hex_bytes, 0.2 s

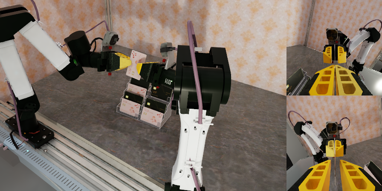R -4 370 702, -85 -11 52, 45 35 82, 17. L -47 369 725, 90 -14 -42, -44 -35 -83, 0. Camera 617, 0 57 82, 100 0 0

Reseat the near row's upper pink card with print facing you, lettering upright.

8228107767D180D7CF93B7F67EA80781D73982CFFF
